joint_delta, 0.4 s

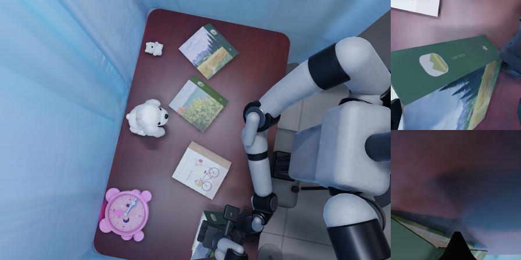R joints -32 -25 -116 -72 -91 -10 -61, 165 309 21, 41 39 -82, -75 66 -6, 0. L joints -53 105 -81 -134 -5 7 -46, 240 292 173, 1 -17 -99, -99 12 -3, 90. Camera 349 113 1085, 3 -14 -99, -98 -18 -1

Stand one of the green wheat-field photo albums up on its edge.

R506502498499495505485500 L469640429438451439504499
